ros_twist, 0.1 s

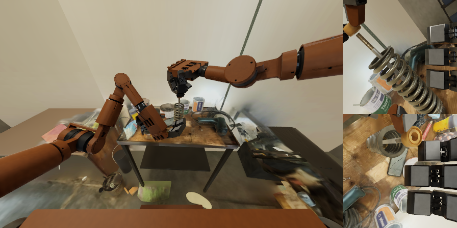R 581 -44 319, -4 -13 -99, -99 17 1, 20, tips -134 -58 127, -133 -92 119, -95 -107 119, -74 -133 107. L 530 21 195, 89 -46 0, -46 -89 0, 60, tips -135 57 130, -153 124 129, -129 152 128, -102 175 117. Base. Head 0 36. Camera 82 1 547, 81 0 -59, 0 -100 0

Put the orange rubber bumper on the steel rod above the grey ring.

right_twist: {linear: {x: 0.000, y: 0.000, z: -0.020}, angular: {x: 0.00, y: 0.00, z: 0.00}}
right_gripper: {position: 0.019}
right_thumb: {thumb_x: 0.000, thumb_y: 0.000, thumb_z: 0.000}
right_index: {index_x: 0.000, index_y: 0.000, index_z: 0.000}
right_middle: {middle_x: 0.000, middle_y: 0.000, middle_z: 0.000}
right_ring: {ring_x: 0.000, ring_y: 0.000, ring_z: 0.000}
left_twist: {linear: {x: 0.000, y: 0.000, z: 0.000}, angular: {x: 0.00, y: 0.00, z: 0.00}}
left_gripper: {position: 0.059}
left_thumb: {thumb_x: 0.000, thumb_y: 0.000, thumb_z: 0.000}
left_index: {index_x: 0.000, index_y: 0.000, index_z: 0.000}
left_middle: {middle_x: 0.000, middle_y: 0.000, middle_z: 0.000}
left_ring: {ring_x: 0.000, ring_y: 0.000, ring_z: 0.000}
cmd_vel: {linear: {x: 0.000, y: 0.000}, angular: {z: 0.00}}
head: {pan: 0.00, tilt: 0.00}
